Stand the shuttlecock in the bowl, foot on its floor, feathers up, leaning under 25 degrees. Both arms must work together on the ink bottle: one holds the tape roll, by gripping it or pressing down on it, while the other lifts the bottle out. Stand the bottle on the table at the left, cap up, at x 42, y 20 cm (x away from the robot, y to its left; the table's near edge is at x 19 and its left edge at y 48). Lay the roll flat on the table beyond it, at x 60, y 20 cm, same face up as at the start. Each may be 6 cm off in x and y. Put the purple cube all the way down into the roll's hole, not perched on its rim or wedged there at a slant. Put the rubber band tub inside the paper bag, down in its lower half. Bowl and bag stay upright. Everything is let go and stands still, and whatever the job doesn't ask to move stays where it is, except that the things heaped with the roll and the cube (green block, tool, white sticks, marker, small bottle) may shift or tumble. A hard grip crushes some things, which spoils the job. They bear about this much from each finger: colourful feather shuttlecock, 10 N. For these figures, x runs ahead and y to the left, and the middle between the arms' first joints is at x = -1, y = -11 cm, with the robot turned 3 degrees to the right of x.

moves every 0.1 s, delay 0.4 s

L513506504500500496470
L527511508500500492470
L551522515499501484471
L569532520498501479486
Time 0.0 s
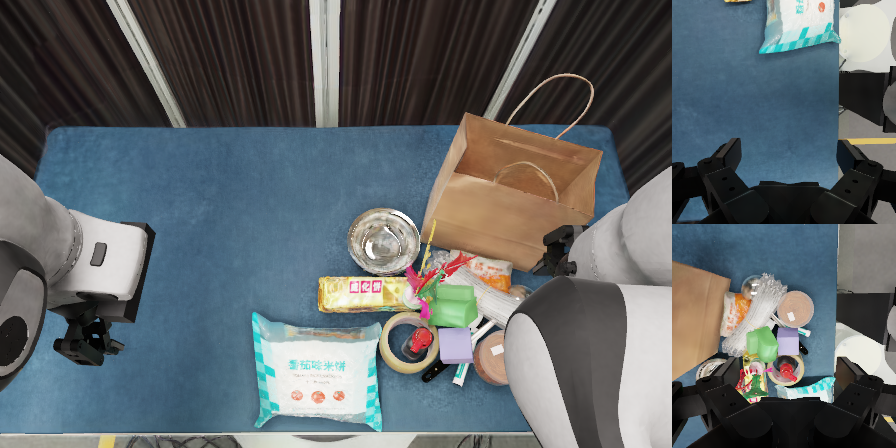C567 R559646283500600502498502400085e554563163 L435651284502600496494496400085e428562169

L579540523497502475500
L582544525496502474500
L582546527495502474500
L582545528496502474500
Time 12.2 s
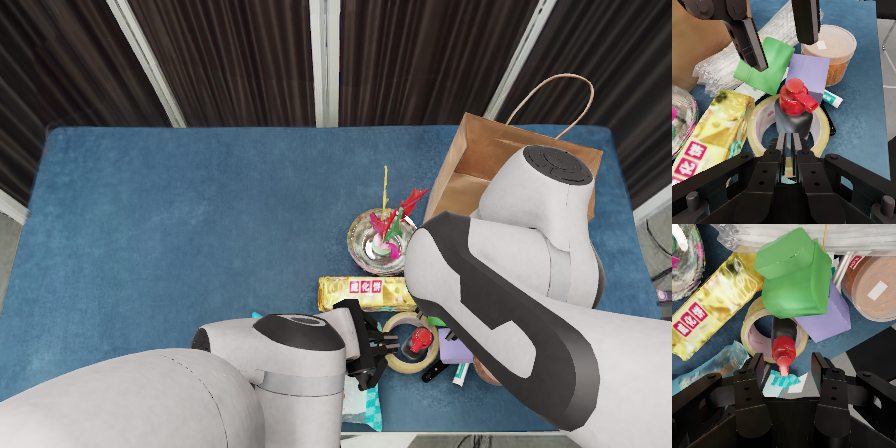C567 R535687288480594473578498438044e556555210 L520702283570569516523499403006e450560226

R499503499 L499502499
hold
hold
L499500502
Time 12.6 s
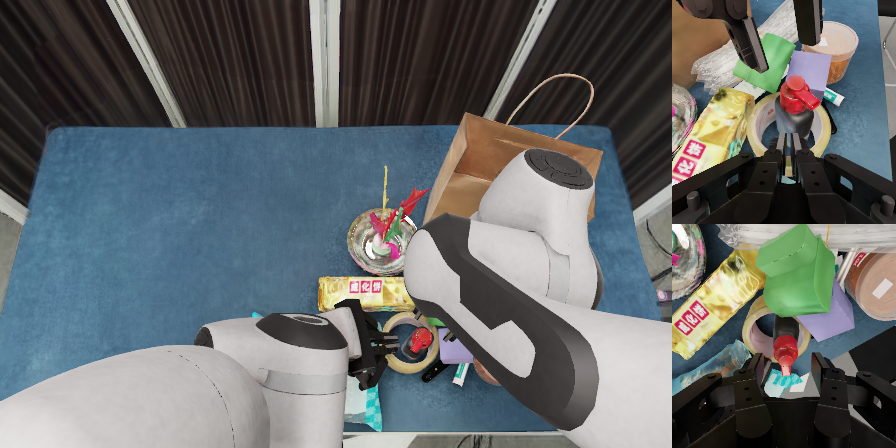C567 R534688287479594473578500437044e556555210 L520702282569571516523499403006e451560227

L499500502
hold
hold
hold
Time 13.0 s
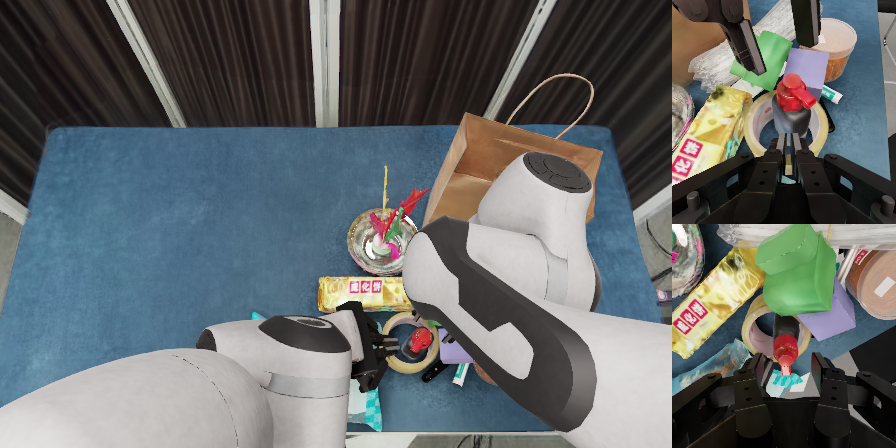C567 R534688287478594473578500437044e556555210 L520703282568571516523500403006e451560226

hold
hold
R497508499 L499504500
R495517496 L499509500
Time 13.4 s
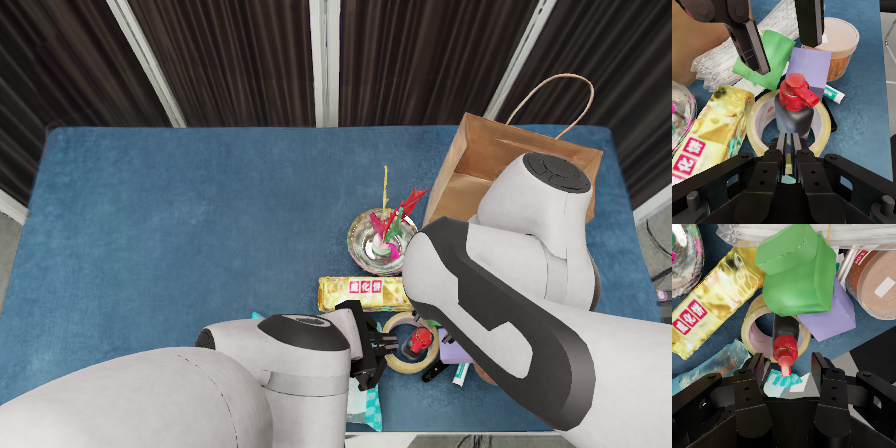C567 R534689287479594473578500437044e556555211 L520703282568571516524500403006e451561227

R494523494 L499512500
R494527491 L500515500
R495525491 L500512500
R495521492 L500512499
R496513494 L500512499
R497507495 L500512499
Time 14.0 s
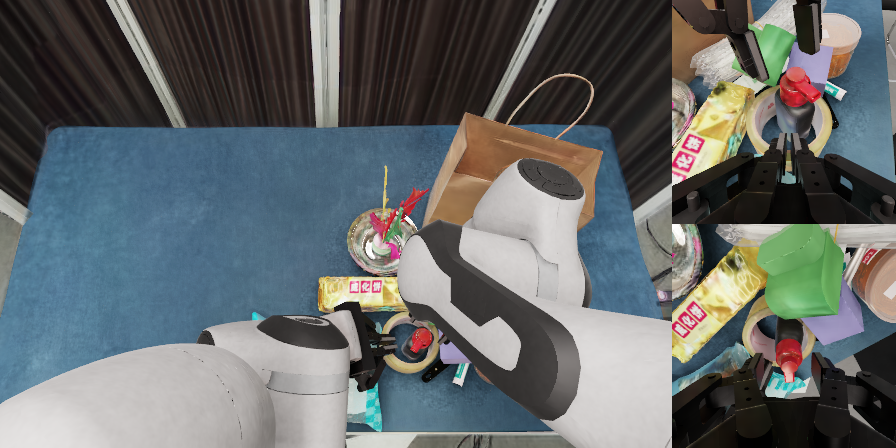C567 R533693286478594473578500437044e555556214 L520704283568571517524501403006e451561227

R497502496 L500512499
R497500497 L499512498
R497499497 L499512498
R497499497 L499512498
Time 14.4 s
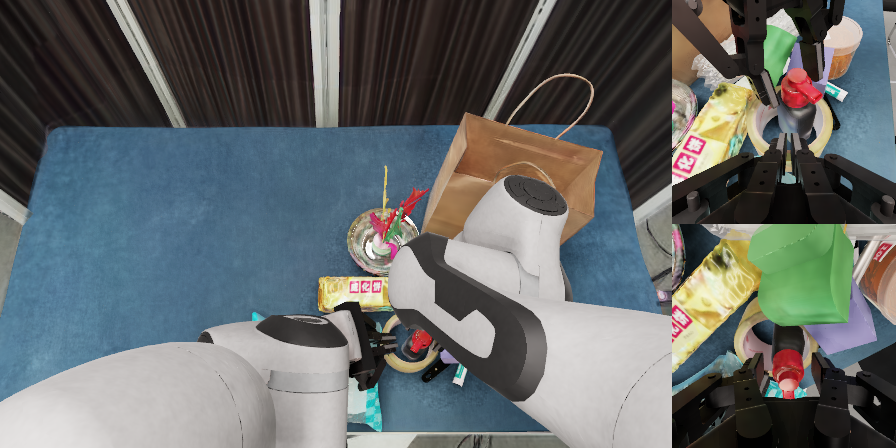C567 R532699285479594473578499437044e553557218 L520704283568571518524501403006e451561228

R498499497501500500460 L499512498
R499499497501500500460 L499512498
R500498497501500500460 L499512498
R501497498500501500472 L499512498
R501497498500501500473 L499512498
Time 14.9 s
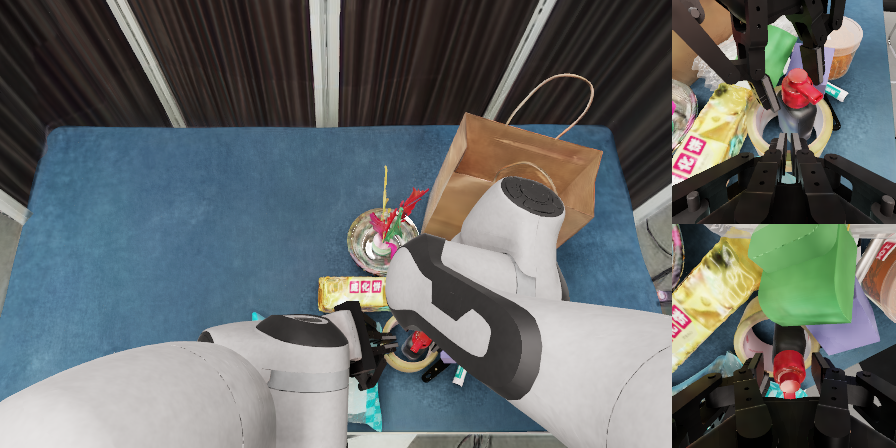C567 R531699285479594473578500438043e553557218 L520704283568571518524501403006e452561228

R501497498500501500473 L499512498
R501497498500501500473 L499512498
R501498499 L499512498
R501498500 L499512498
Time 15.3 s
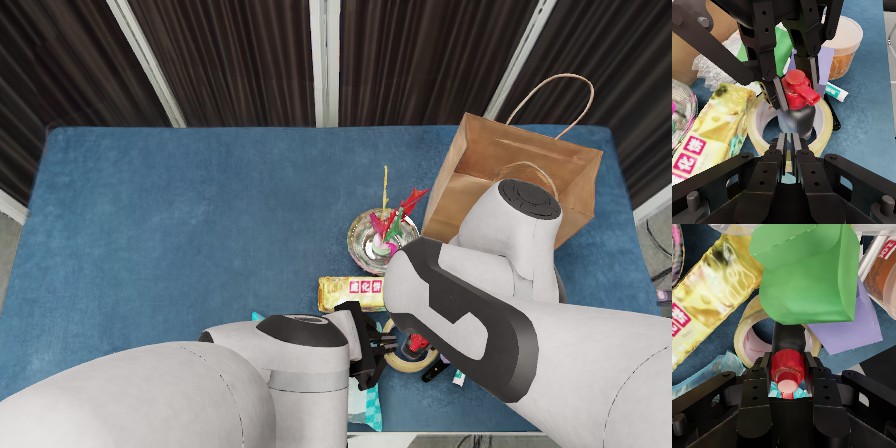C567 R531699285479594473578500438027e553557218 L520704283568571518524501403006e452561228

R501498501 L499512498
R500498502 L499512498
R498487502 L499512498
R495477501 L499512498
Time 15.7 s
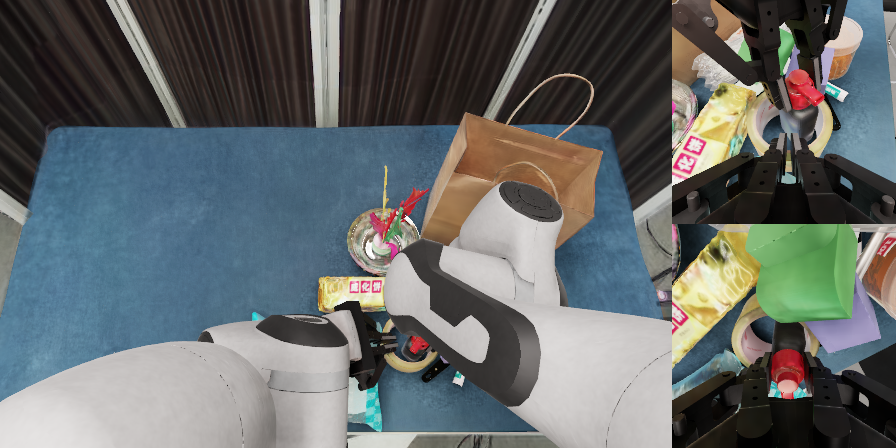C567 R531699284479594473578500438027e553556217 L520704283568571518524501403006e452561228

R495466501 L499512498
R496458501 L499512498
R500446501 L499512498
R503437502 L499512498
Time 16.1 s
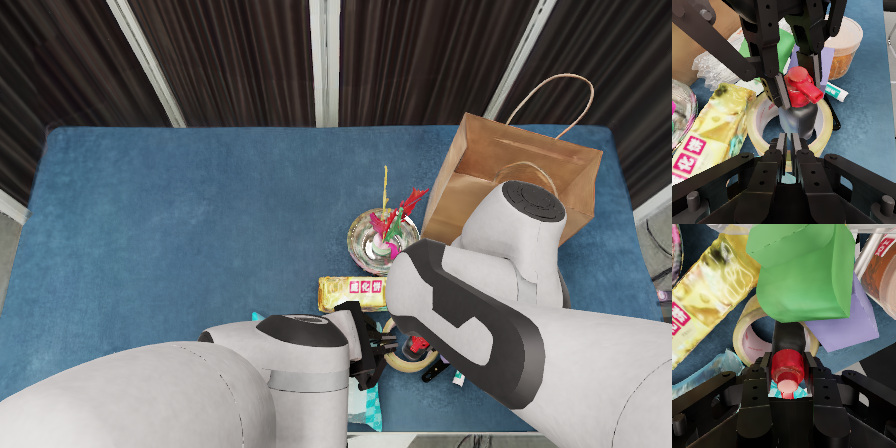C567 R531698284478594474577500437027e554556215 L520704283568571518524501403006e452561228

R515437504499498498490 L499512498
R527440506500498498490 L499512498
R540460507500498497490 L499512498
R549478508499499497490 L499512498
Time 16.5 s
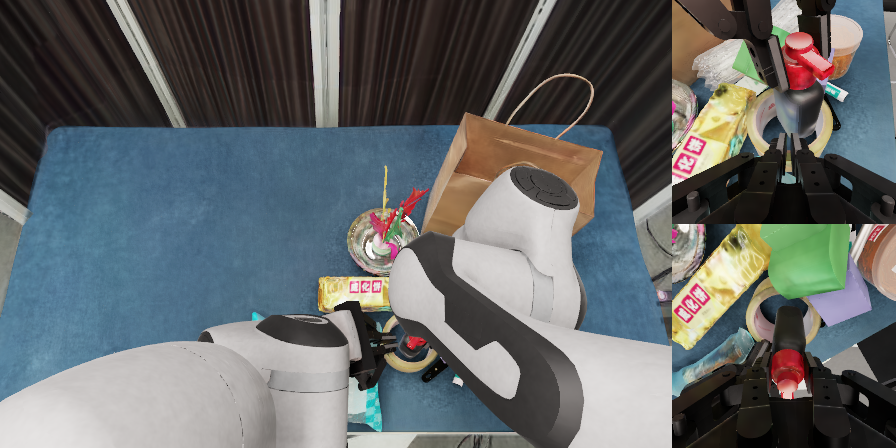C567 R529685284476594474577502436027e557555205 L520704283568571518524501403006e452561228

R546493508498498497490 L499512498
R540500507497497498490 L499512498
R527501506497496498490 L499512498
R518501506497496498490 L499512498
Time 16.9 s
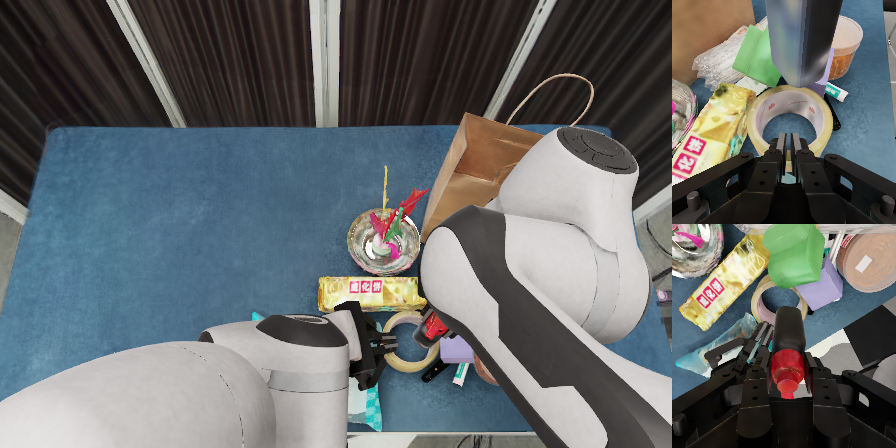C567 R534671285476594476577503436027e560555195 L520704283568571518524501403006e452561228

R512501506497496498490 L499512498
R510501506497496497490 L499512498
R510501506497496497490 L499512498
R510501506497496497490 L499512498
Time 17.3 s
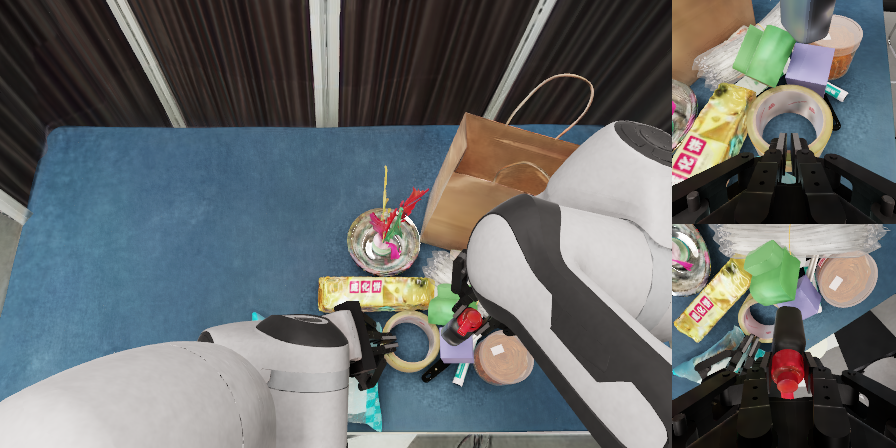C567 R544669286476594477576503435027e561555193 L520704283568571518524501403006e452561228

R508502506497497498490 L499512498
R505503505498498499490 L499512498
R502503503 L499512498
R499502501 L499512498
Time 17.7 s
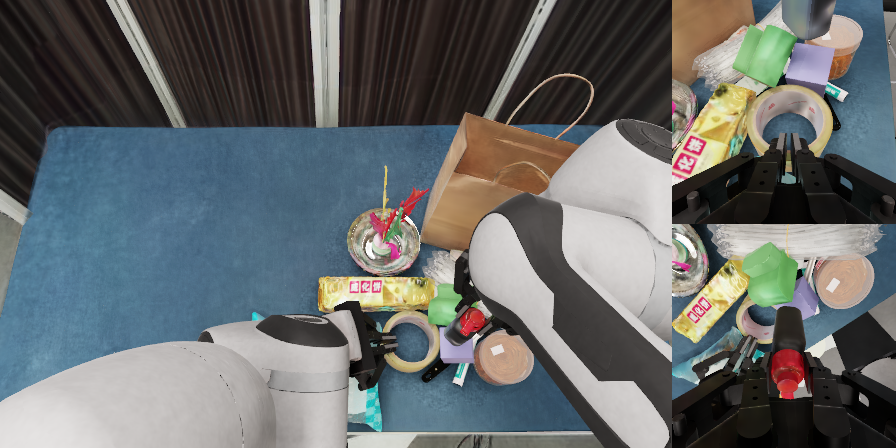C567 R545669286477594475577502436027e561555194 L520704283568571518524501403006e452561228

R498500499 L499512498
R497498499 L499512498
R499497498 L499512498
R500497498 L499512498
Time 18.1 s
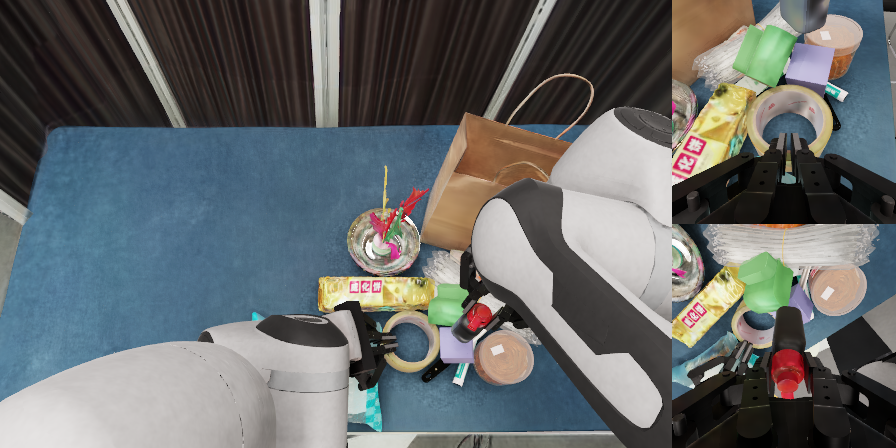C567 R547670287479594473578500437027e561555197 L520704283568571518524501403006e452561228

R500498498 L499512498
R500498498 L499512498
R499498498 L499512498
R499498498 L499512498
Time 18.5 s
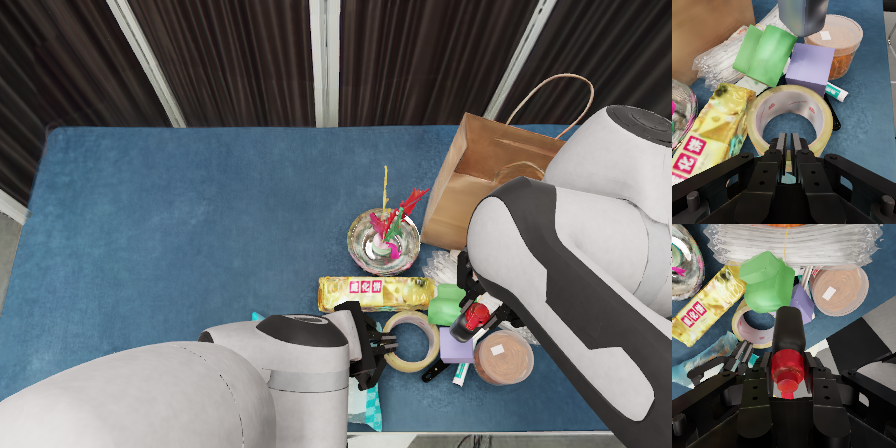C567 R546670287479594473578499438027e561555198 L520704283569571518524501403006e452561228

R499498498 L499512498
R499499498 L499512498
R500500498 L499512498
R500501498 L499512498
R500502498 L499512498
R500502498 L499512498
R500502498 L499512498
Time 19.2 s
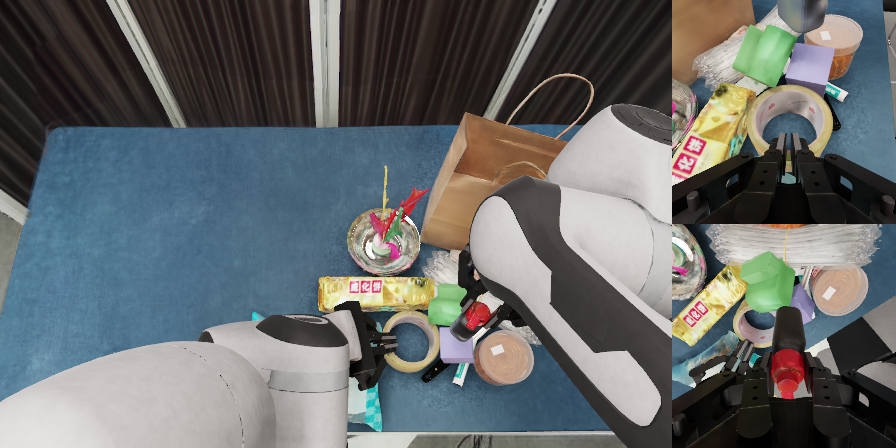C567 R546669288479594473578500438027e561555197 L520704283569571518524501403006e452561228

L499512498
L499512498
L499512498
L499512498
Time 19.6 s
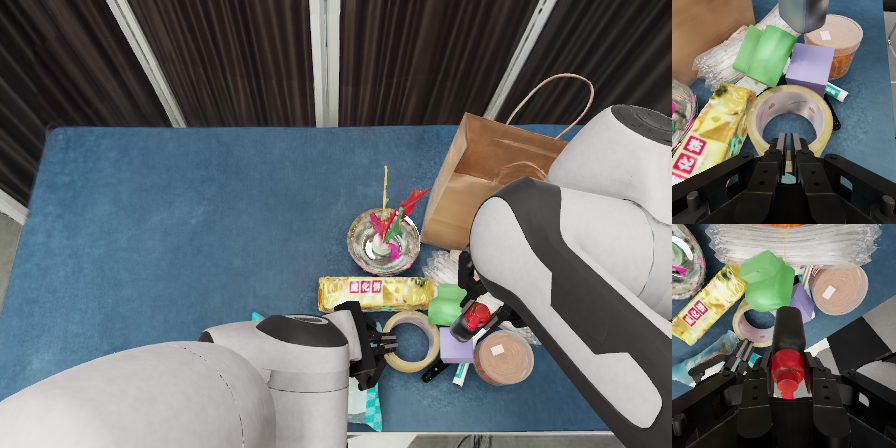C567 R546670287479594473578500438027e561555197 L520704283569571518524501403006e452561228

L499512498
L499512498
L499512498
L499512498
L498499498499500500528
L497486497499500500528
L503484489498503505528
L509483480497505510515
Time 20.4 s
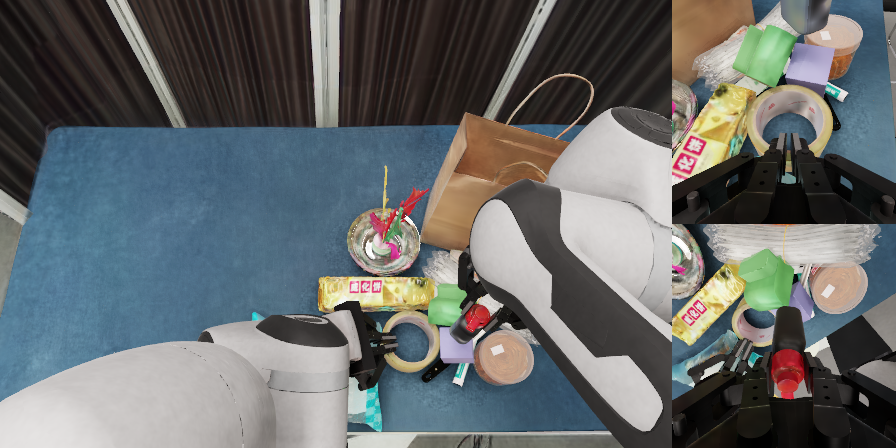C567 R546670287479594473578500437027e561555197 L520704283569571518524501403006e451561228

L516485475496507513500
L520488473496508514500
L520496480497506510500
L517504487498504506500
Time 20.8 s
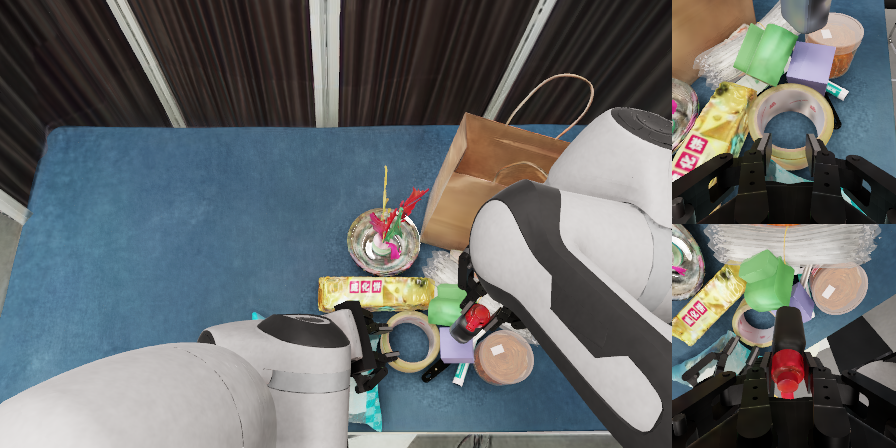C567 R546670287479594473578500437027e561555197 L520704282566574516523501403034e452561226

L515513494499502503500
L513521500499501503500
L514525502
L515525503
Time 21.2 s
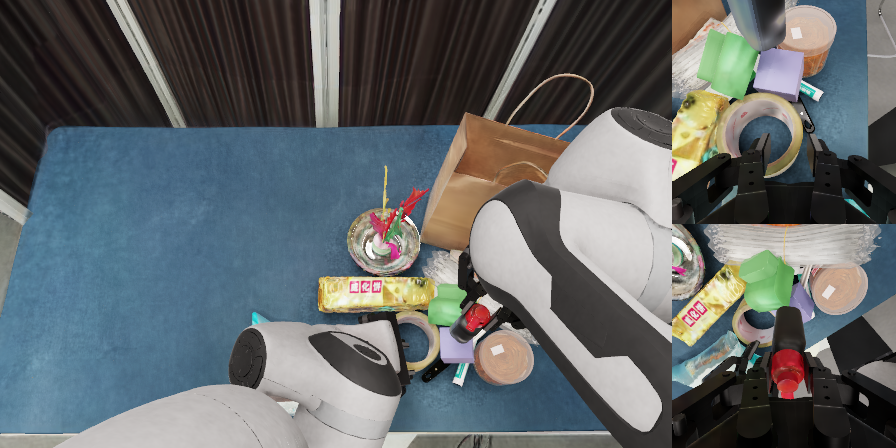C567 R546670287479594473578500437027e561555197 L527702275558581510516501401034e454561224

L512518503
L507510504
L503503504
L501498504
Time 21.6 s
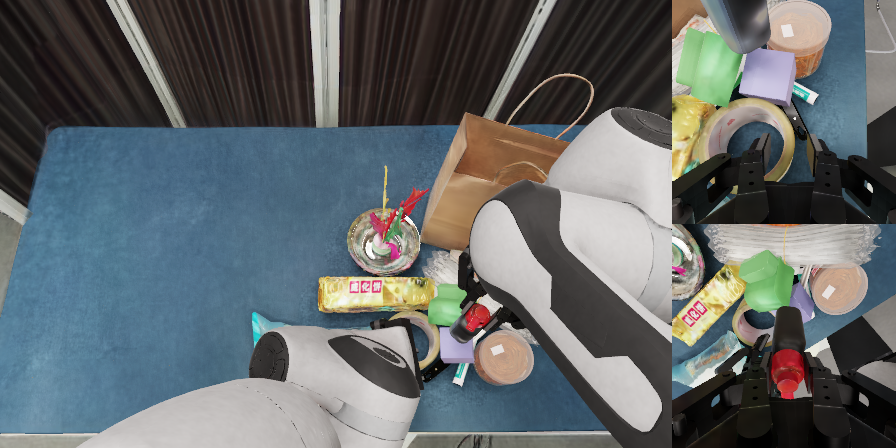C567 R546670287479594473578500437027e561555197 L530706274557582509515500401034e458563227

L500496503
L500496502
L500496501500500499466
L500497501500500499466
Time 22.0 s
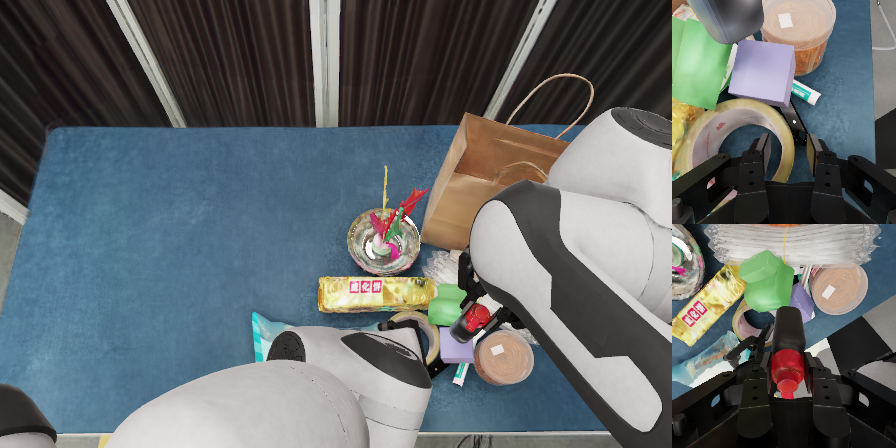C567 R546670287479594473578500437027e561555197 L532711275556582508515500401034e462566231

L499497500500500499466
L499497500500500499482
L499497500500500499486
L499497500500500499486
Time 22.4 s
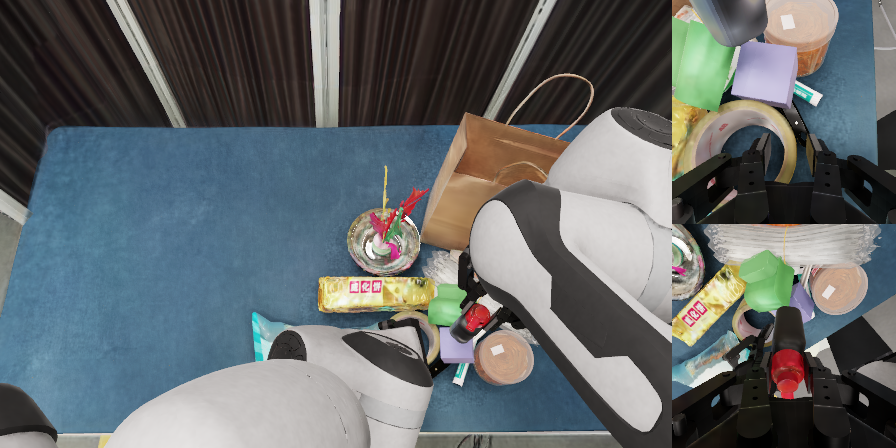C567 R546670287479594473578500437027e561555197 L532711275556582509515500401018e462566231

L499497500500500499486
L499497500
L499497500
L500497499
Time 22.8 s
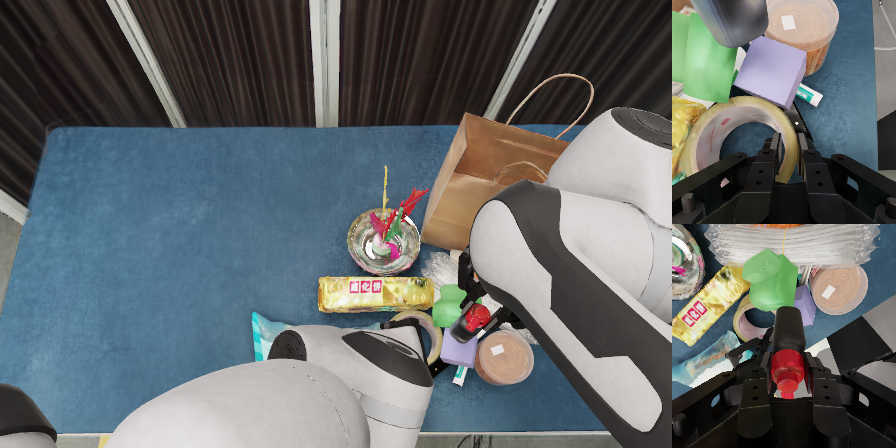C567 R546670287479594473578500437027e561555197 L532710275556582509515500401014e462566231

L500498499
L498497493
L496497487
L494496483
L494495480
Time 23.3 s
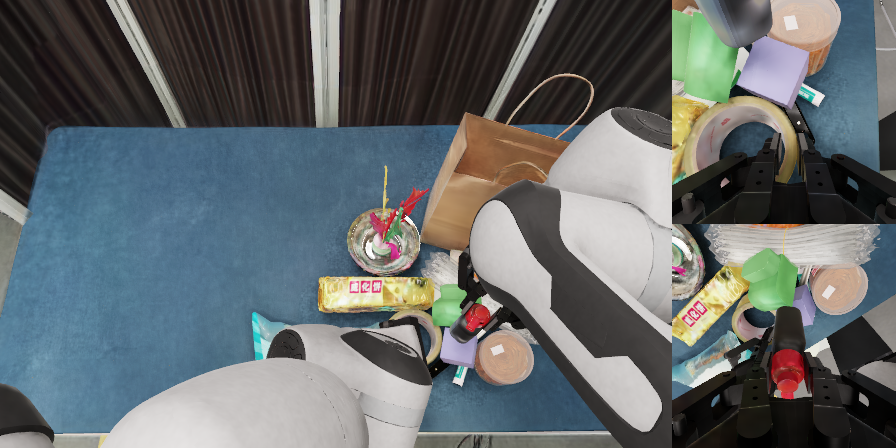C567 R546670287479594473578500437027e561555197 L532710276556582509516500401014e462566230

L496493478
L499491476
L501490476
L502489477
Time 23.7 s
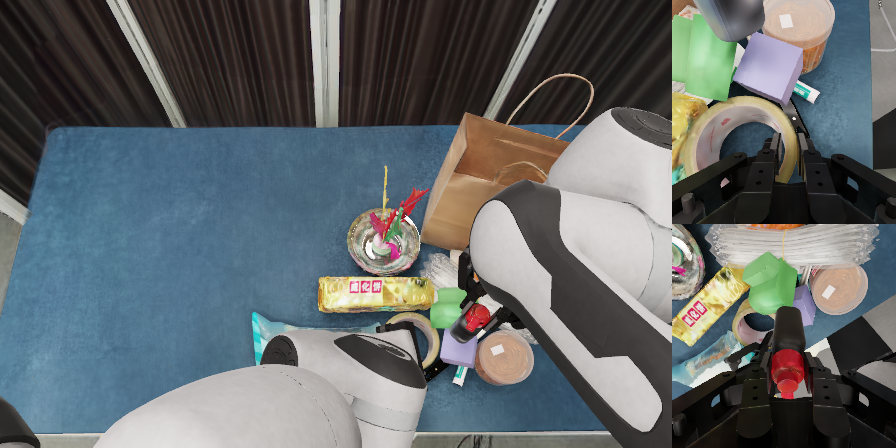C567 R546670287479594473578500437027e561555197 L530709273557582509516500401014e460564229

L501482481
L500476485
L498460489
L497447492
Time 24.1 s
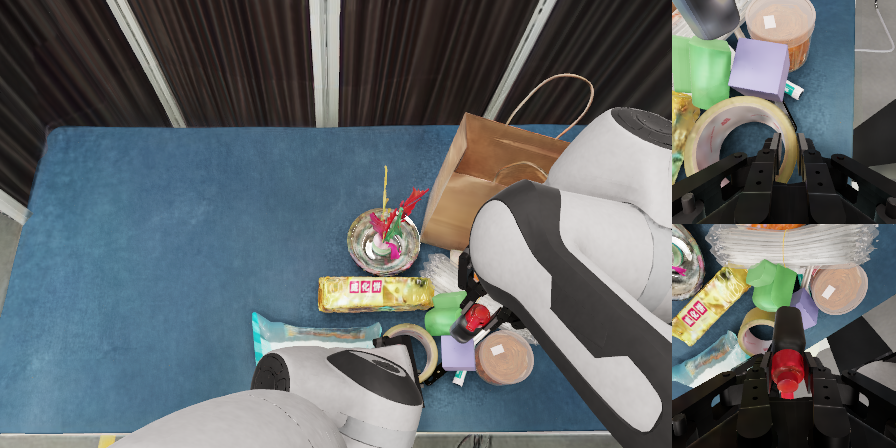C567 R546670287479594474578500437027e561555197 L530707268557581509516500401014e458562225

L493437496
L489431499
L469443509501498502490
L451457518501497501490
